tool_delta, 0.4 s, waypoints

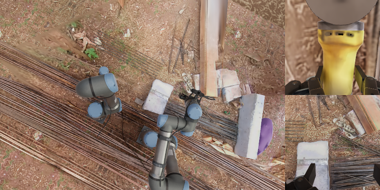R 452 1159 193, 23 88 42, 89 -2 -45, 88. L -187 1653 383, -7 99 -15, -44 -16 -88, 51. Camera 1686, 11 98 17, 99 -11 0

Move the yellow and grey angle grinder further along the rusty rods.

R500506500500500484493 L499499501499500500520
